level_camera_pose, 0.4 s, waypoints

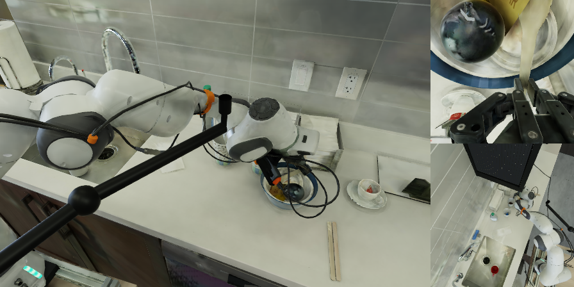R 277 639 624, 49 83 25, -34 -8 94, 10. Camera 722, -1 65 76, 100 1 0
R569660406549583525466492594010

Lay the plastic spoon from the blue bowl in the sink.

R569657406551581529468487594000
